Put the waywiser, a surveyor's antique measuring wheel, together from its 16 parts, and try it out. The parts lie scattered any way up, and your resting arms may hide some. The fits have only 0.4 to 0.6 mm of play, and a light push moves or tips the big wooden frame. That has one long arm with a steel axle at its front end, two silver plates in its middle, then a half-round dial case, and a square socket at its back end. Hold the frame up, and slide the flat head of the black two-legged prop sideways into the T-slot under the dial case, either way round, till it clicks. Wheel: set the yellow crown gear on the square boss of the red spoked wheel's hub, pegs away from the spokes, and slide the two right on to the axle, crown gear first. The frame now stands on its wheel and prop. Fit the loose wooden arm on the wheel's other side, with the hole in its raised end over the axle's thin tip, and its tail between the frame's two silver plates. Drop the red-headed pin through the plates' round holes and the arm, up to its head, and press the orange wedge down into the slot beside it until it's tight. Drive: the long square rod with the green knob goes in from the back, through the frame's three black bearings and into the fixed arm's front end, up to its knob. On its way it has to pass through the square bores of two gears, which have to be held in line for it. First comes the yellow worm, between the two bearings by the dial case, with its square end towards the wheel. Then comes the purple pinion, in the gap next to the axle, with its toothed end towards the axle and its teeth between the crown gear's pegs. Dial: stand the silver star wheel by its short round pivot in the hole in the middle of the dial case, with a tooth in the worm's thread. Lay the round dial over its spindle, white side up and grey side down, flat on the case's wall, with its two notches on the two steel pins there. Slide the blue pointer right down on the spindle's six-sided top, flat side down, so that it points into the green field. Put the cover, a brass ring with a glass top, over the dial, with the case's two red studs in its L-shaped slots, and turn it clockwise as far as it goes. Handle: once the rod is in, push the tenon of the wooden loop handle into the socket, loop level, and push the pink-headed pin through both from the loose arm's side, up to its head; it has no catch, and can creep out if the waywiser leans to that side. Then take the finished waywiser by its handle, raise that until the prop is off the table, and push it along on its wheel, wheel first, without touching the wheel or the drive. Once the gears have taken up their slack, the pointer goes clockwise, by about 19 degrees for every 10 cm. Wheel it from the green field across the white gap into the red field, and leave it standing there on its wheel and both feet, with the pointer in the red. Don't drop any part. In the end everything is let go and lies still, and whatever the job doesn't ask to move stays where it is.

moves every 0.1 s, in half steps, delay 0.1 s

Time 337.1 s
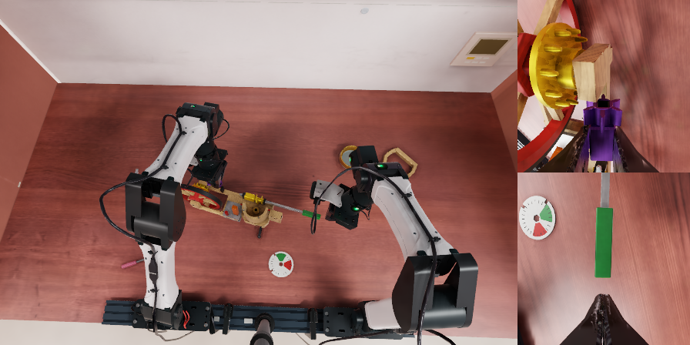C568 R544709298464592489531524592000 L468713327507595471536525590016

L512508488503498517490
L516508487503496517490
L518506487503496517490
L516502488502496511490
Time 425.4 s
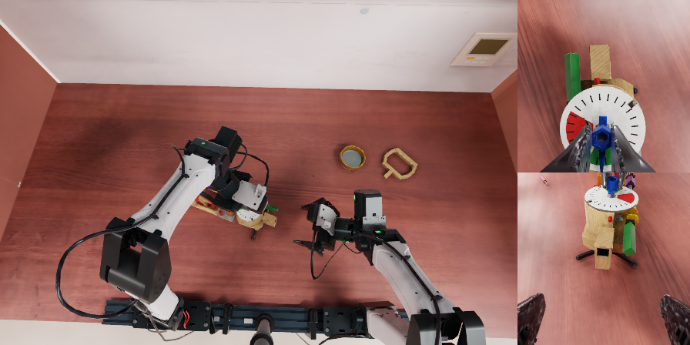C568 R523707294416550523527501596090 L488702306546585477454501411014

L509502495496504489490
L511500498497502493490
L509498497
L509496497
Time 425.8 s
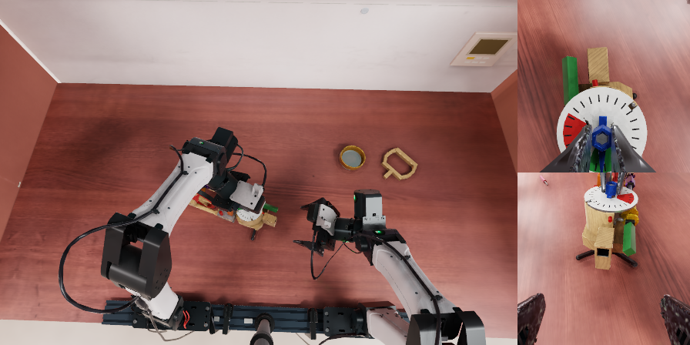C568 R523707294416550523527501596090 L488703306548584475453500412014

L509496497
L509496497
L509496497
L509496497
L506496499
L506496499
L504496499
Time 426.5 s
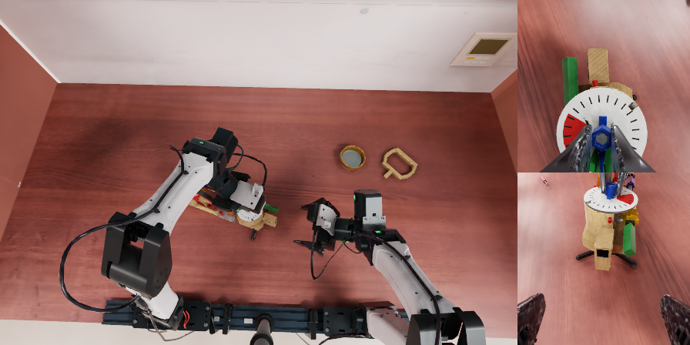C568 R523707294416550523527501596090 L489703305549583474453500412014

L504496501
L502496500
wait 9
L502502500502502498490
L502506498504502499490
L502506498
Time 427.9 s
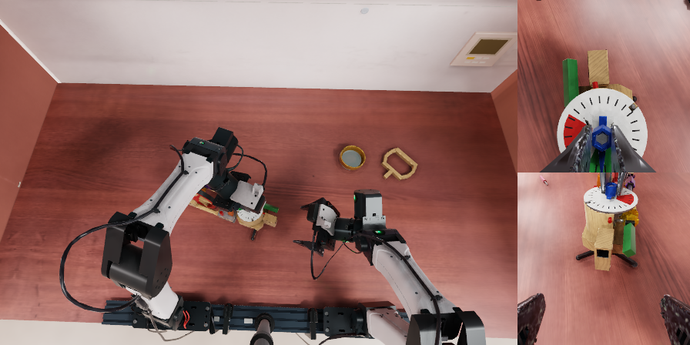C568 R523707294416550523527501596090 L489703306550583474453501412014

L499506494
L499506494
L499504494
L499504494
L499504494
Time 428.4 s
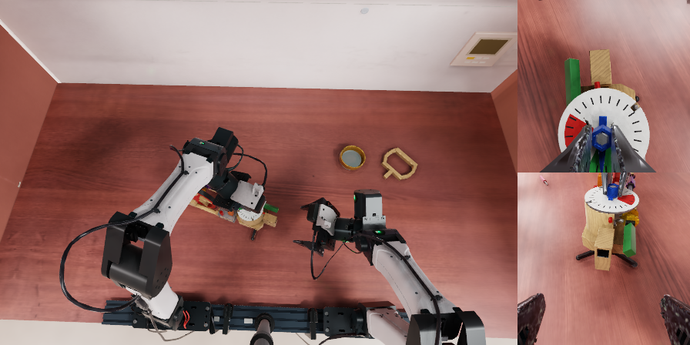C568 R523707294416550523527501596090 L489704306550583475453502412014

L499502494
L499502496
L498502498
hold
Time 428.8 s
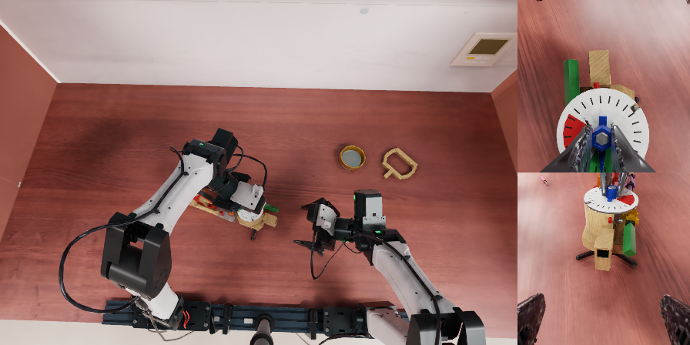C568 R523707294416550523527501596090 L489704306551582475453502412014

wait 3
R508496528501500494500
R517494556502502486500 L500500500
R527488583505504483500 L500500500500500500514
R535480597509504481500 L500500502500500500512
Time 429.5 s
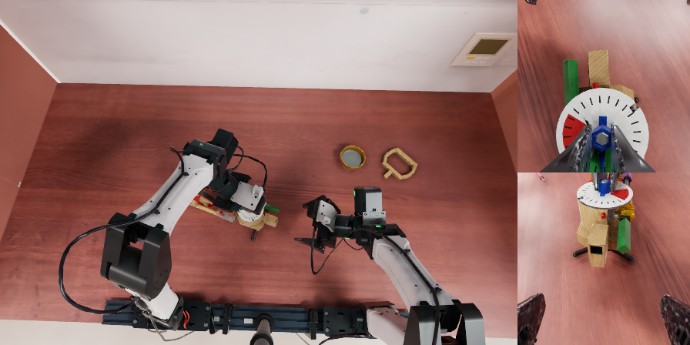C568 R525707299419554523528502596090 L489704305551582475453502412015

R537482595509502481500 L498500502500500500509
R540486592507502481500 L492486513
R542488592507500481500 L485474520502496498500
R544490590507500481500 L483464530505496497500
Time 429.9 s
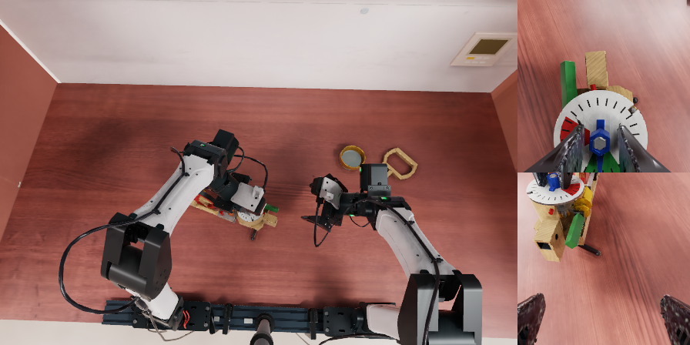C568 R531705313425561525531499595090 L489704304550583474452501412025

R548494589507498481500 L478452533505496497500
R553498586505498481500 L475444526
R551500581505498481500 L476448520504500499500
R554504578505496481500 L485462520
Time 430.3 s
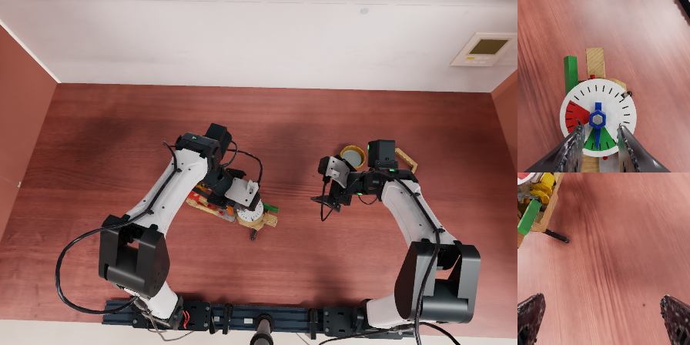C568 R538705324430566525531497595090 L486698306550582473453500412025

R556506576503496480500 L492474521507500497500
R555510572503496482500 L495482517
R560514569501494482500 L495484517
R564516565499494482500 L495484515
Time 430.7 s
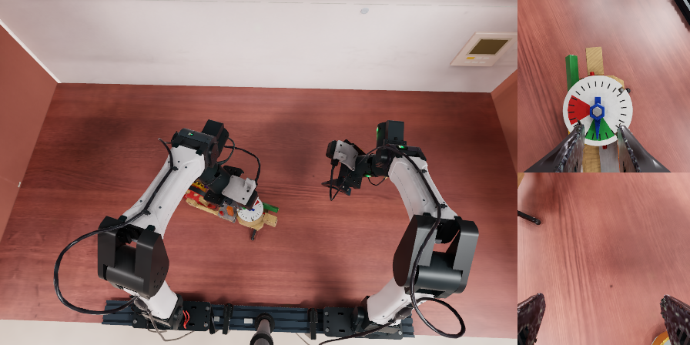C568 R547706334435573524531496595090 L485696306550583473451501413025

R561516561501494482500 L497484516
R564522555501492482500 L498490514
R566526552499492482500 L499494508
R561526547501492484500 L499500504
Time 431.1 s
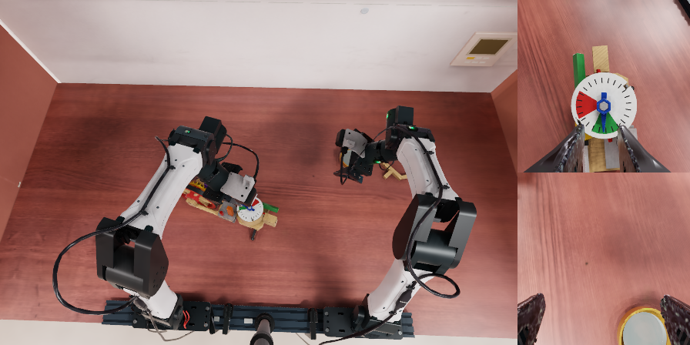C568 R558709344442579521529496596090 L484694308550583476452503412025

R566532541498490486500
R571534538494490485500
R563532535498490486500
R559536526498490486500
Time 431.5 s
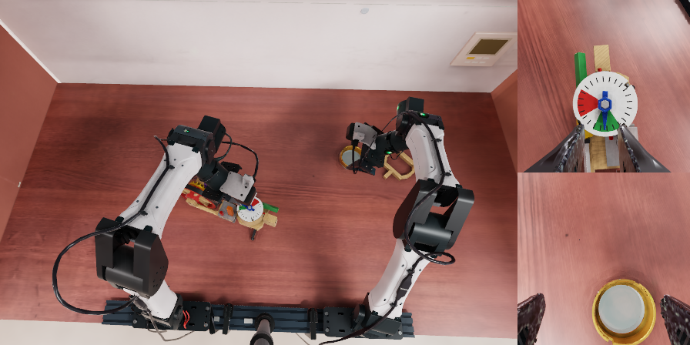C568 R569713349447583516526498597090 L484694308550583476453503412025

R552534519496488487500
R548534518496490489500
R542534515497490491500
R533528511497492493500
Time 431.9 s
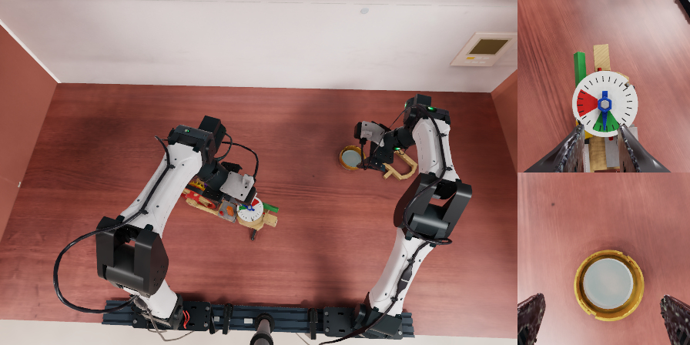C568 R576717351450586512522499597090 L484694308550583475453503412025

R514526511499494496500
R503526509
R495526507
R491530505
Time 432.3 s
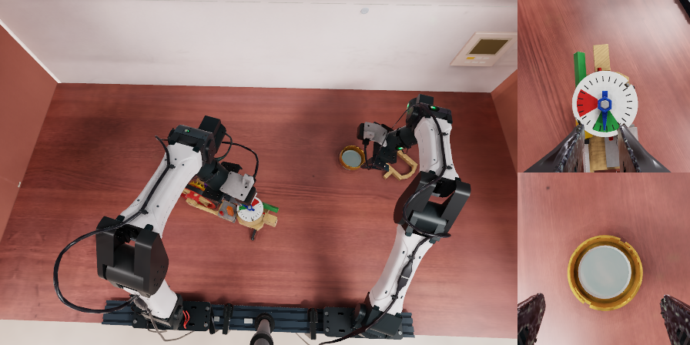C568 R578718352452587512521499598090 L484694308550583475453503412025

R488536502496498501500
R486540498493500503500
R487538496493500503500
R485534493491500505500
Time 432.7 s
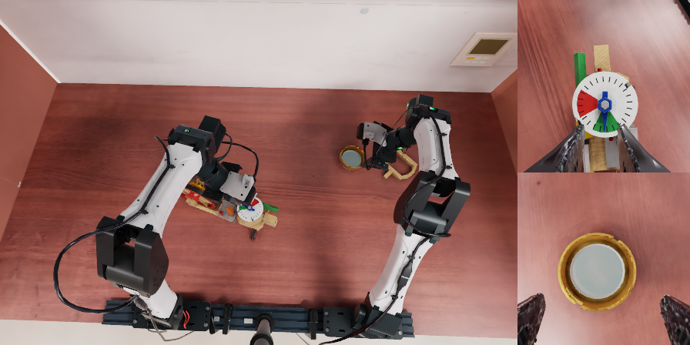C568 R579720353452587514521496598090 L484694308551583475453503412025

R485526493491500505500
R487524496491500503500
R487524496491500503500
R487524496491500503500
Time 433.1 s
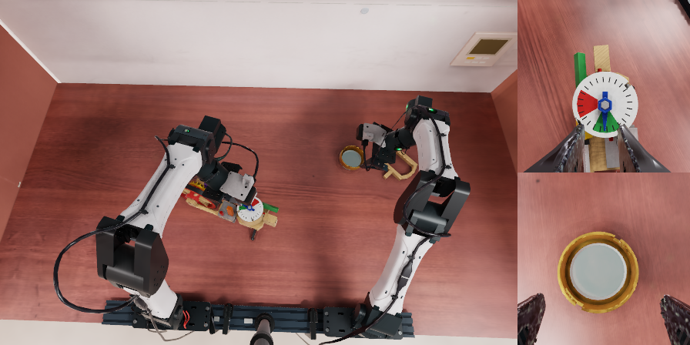C568 R579721353452587513521497598090 L484694308551583475453503412025

R487520496493500503500
R492510499
R496502499
hold
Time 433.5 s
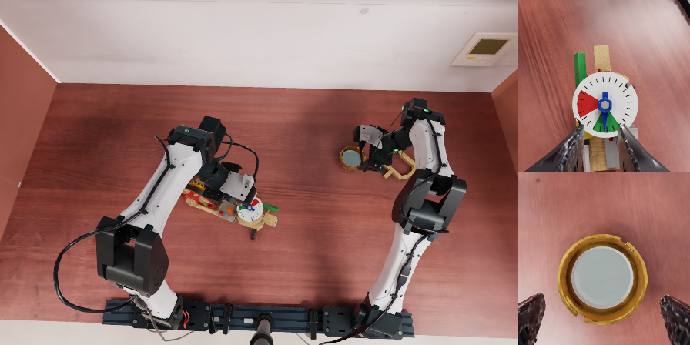C568 R577723352451587511521500598090 L484694308551583475453503412025

hold
R489514502500498502500
R481524503
R480528501
R480528499
R486524500
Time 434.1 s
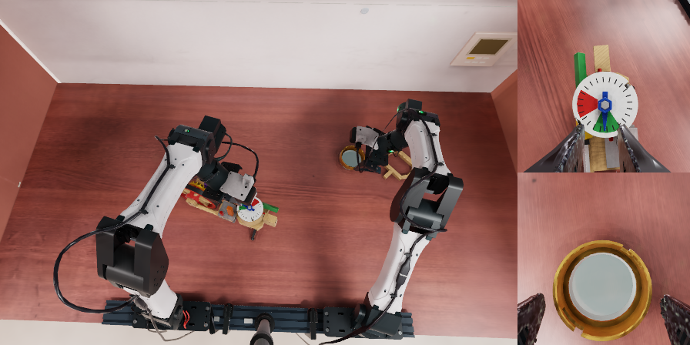C568 R575727353451587510520500598090 L484694308551583475453503412025

R488522500500498502500
R490516500
R490516500
R491516503
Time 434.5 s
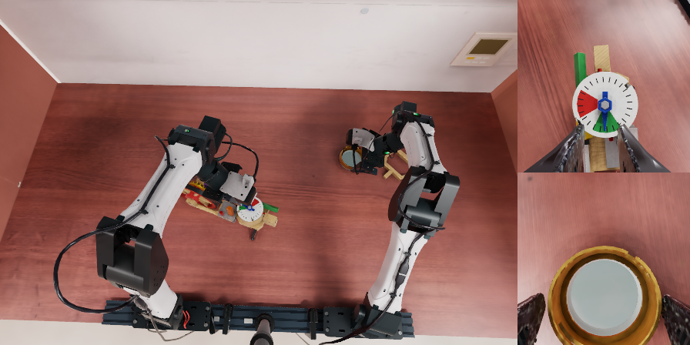C568 R573729353451587509520501598090 L484694308551583475453503412025

R492518501
R490520500
R490516498
R494510499
